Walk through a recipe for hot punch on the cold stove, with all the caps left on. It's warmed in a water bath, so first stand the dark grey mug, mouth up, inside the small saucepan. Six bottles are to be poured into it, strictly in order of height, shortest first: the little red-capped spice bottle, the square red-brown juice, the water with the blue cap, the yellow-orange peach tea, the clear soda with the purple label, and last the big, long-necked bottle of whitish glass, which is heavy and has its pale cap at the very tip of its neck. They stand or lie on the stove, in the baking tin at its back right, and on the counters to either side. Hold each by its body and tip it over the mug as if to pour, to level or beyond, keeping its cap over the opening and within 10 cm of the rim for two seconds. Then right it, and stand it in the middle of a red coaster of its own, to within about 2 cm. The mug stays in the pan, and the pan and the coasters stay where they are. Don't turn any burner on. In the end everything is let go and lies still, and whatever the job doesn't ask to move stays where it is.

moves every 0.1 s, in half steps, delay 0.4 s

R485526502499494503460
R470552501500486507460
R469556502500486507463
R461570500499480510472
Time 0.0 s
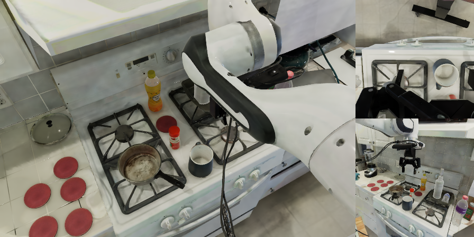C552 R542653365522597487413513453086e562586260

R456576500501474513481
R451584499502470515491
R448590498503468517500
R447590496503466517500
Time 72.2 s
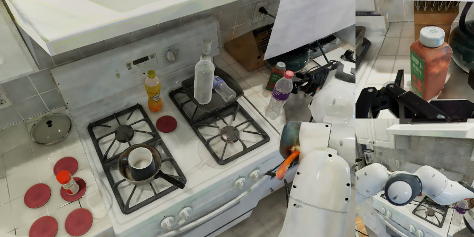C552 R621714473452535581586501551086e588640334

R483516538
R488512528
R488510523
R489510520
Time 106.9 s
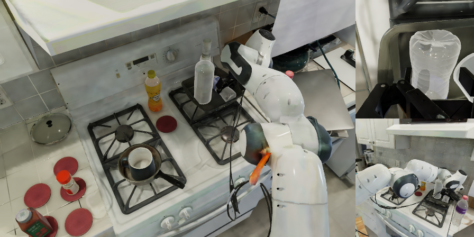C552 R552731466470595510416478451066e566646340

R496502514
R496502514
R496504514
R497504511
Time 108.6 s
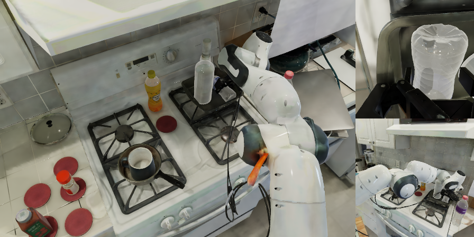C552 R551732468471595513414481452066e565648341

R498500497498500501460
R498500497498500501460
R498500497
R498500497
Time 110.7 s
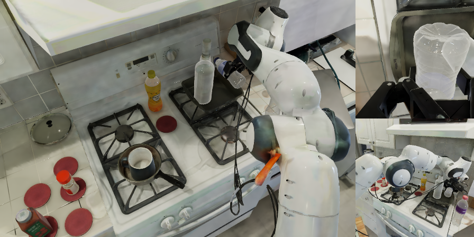C552 R557703463473595516414483452055e566628333

R497428388525492479490
R492430382526492478490
R483440376530492476490
R480448370529494474490
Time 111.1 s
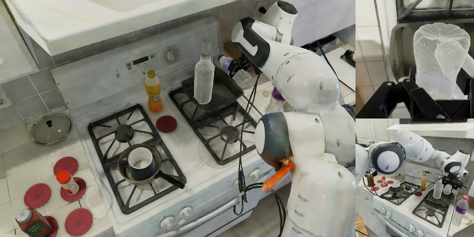C552 R560692453477595520413490451055e565611320

R475460369531496473490
R468468370532496472490
R463476373532496472490
R458482376532496472490
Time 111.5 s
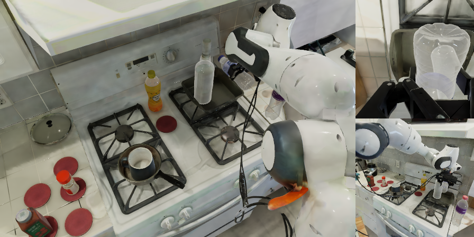C552 R557685441488595530415505447055e563599304

R454486381535496473490
R449486384535494473490
R447486394533494476490
R446486400532494479490
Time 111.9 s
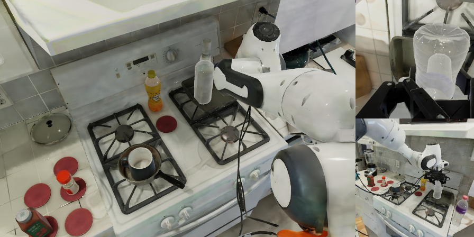C552 R553684428501592539418523448055e561592290

R449484405532494479490
R450486406534492478490
R449486405535492477490
R446488404536492474490
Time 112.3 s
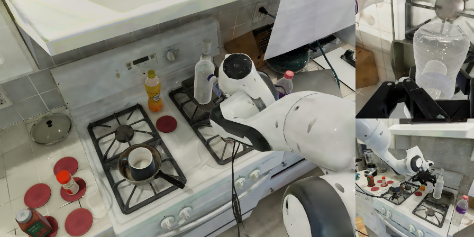C552 R546686415515585551424543451055e561588277

R448488403536494474490
R449486405538494473490
R451484408538494473490
R452484410538494473490
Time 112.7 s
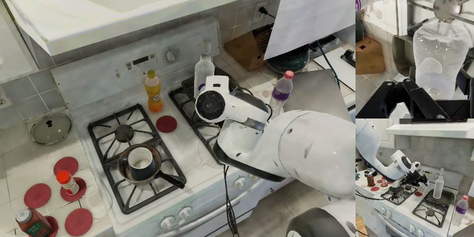C552 R538687404524574563432559456055e559587268

R449484412539492475490
R443484415540490477490
R440486417539488480490
R439486420538486482490
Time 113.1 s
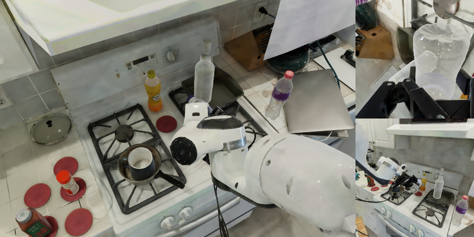C552 R528689392531559574442574465055e555587260

R437488423537484483490
R434490427533482485490
R433494433531480486490
R430502436526478485490
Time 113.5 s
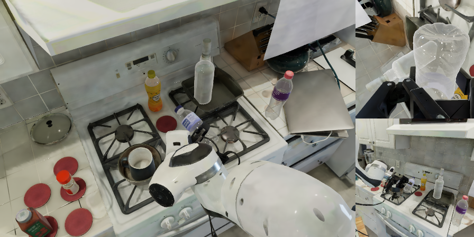C552 R517690380533540586452585478055e552588255

R433508442519476482490
R439510447515478482490
R450510458512482484490
R461510465506484478490
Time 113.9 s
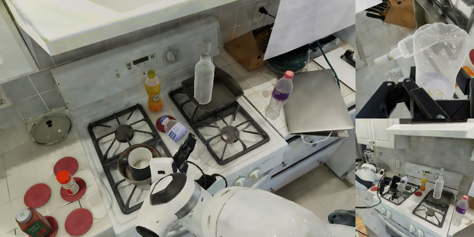C552 R507689371528526593458590487055e550588253

R469510471501486474490
R474508476497488471490
R477504481496490470490
R483498487498492473490
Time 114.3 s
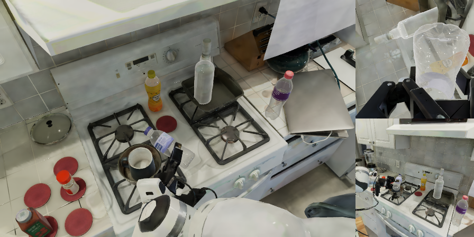C552 R497691364520518596465593490055e548588256

R487500489496492470490
R488502488492492466490
R488504488489492462490
R491504489487494461490
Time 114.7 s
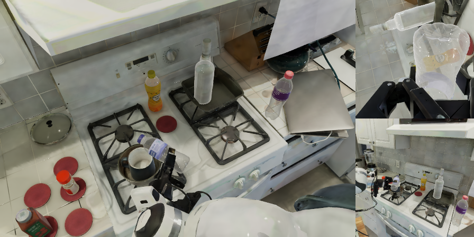C552 R493693361516518597474596487055e547588259

R494506490485494462490
R498508489485496467490
R501506490486498471490
R504504491488500479490
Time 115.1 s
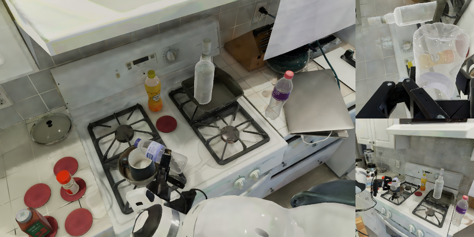C552 R491694360515518597487598484055e547588260

R505502493491500484490
R505502493494500490490
R508502493495500491490
R508502493493500492490
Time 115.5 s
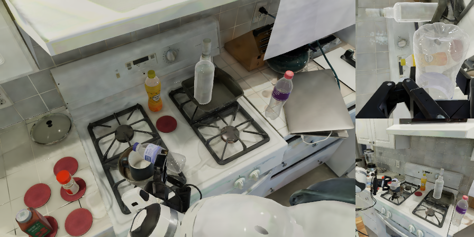C552 R490695360516521597499598479055e547588261

R506500494496500493490
R505494497
R503490498
R503490498
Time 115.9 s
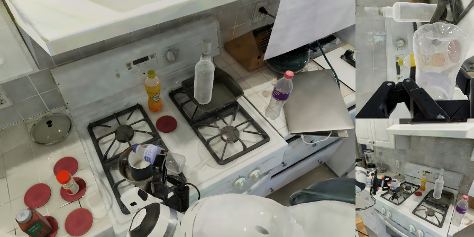C552 R490695360516522596502597477055e547588261

R503492498
R503496498
R503500498
R505502497
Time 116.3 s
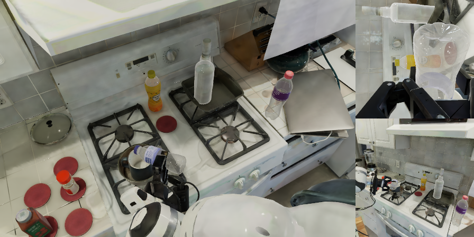C552 R490696359517524596505597475055e547588260

R503504498
hold
hold
hold
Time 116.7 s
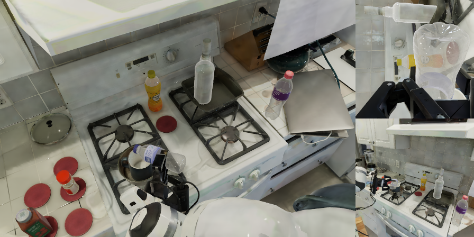C552 R490695359517523596505597476055e547588259

hold
hold
hold
hold
hold
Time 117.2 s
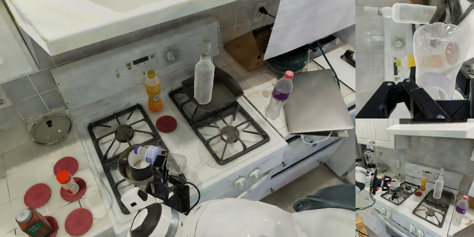C552 R491695359517523596505597476055e547588259

hold
hold
hold
hold
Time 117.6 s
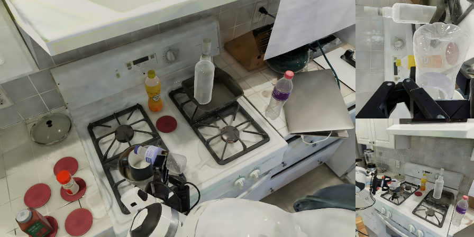C552 R491695359517523596505597476055e547588259

hold
hold
hold
hold
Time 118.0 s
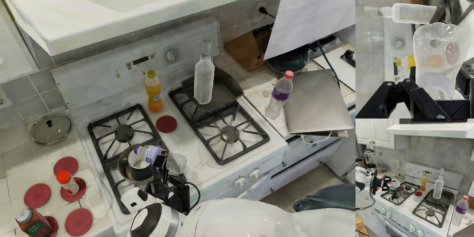C552 R491695359517523596505597476055e547588259

hold
hold
hold
R498498501504502507490
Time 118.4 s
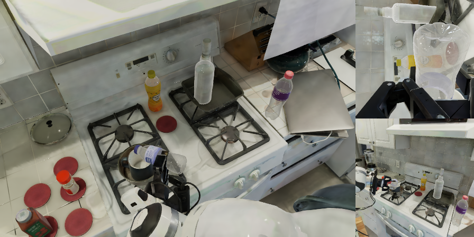C552 R491695359517523596505597476055e547588259

R497496499506502515490
R494492497513502527490
R489488497520502535490
R481488490524500541490
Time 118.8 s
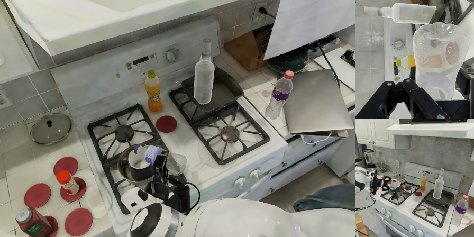C552 R491695359517523596504597476055e547588259

R471494487526498545490
R461500481525496548490
R452504477524496549490
R440510472522494550490
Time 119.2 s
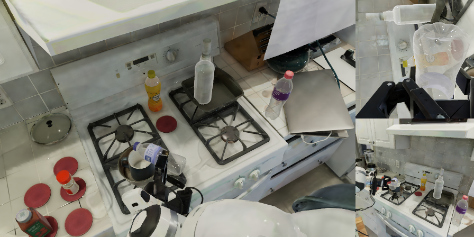C552 R490693359516520597490598481055e547588259

R429514470521494552490
R415520466519492552490
R409528463516492551490
R403534461512492549490
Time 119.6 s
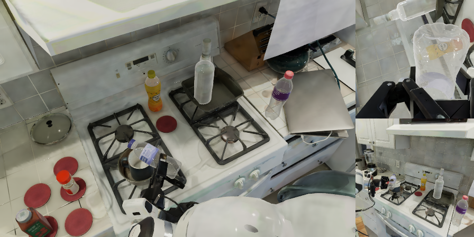C552 R486692355512510599467594494055e544589265

R403538461511492547490
R404540463509492543490
R407540464508494542490
R407540464506492538490
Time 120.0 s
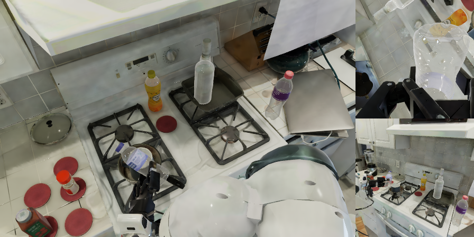C552 R475692349506501600443582502055e538592278

R407538464508492537490
R408536466507490535490
R410534465507488535490
R410534465506486534490
